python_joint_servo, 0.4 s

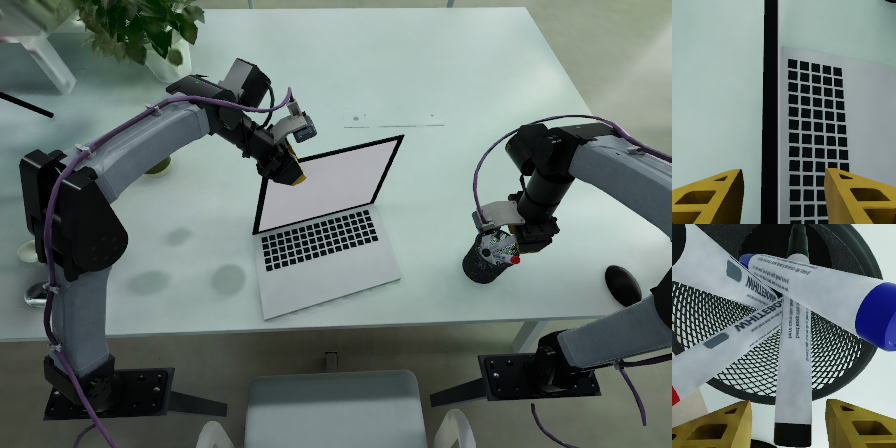R joints 7 90 67 -74 5 -84, 240 -387 111, -11 -11 -99, 99 1 -12, 33. L joints -32 127 118 -58 35 30, 385 50 163, -3 -65 -76, -93 -26 26, 36. Camera -71 -2 720, 50 -3 -86, -4 -100 1
right.servo_j([0.120, 1.577, 1.174, -1.296, 0.096, -1.458])
right.gripper.move(0.033)
left.servo_j([-0.555, 2.214, 2.054, -1.008, 0.607, 0.528])
left.gripper.move(0.036)

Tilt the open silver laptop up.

right.servo_j([0.115, 1.558, 1.171, -1.273, 0.071, -1.460])
right.gripper.move(0.000)
left.servo_j([-0.553, 2.211, 2.044, -0.988, 0.600, 0.522])
left.gripper.move(0.020)
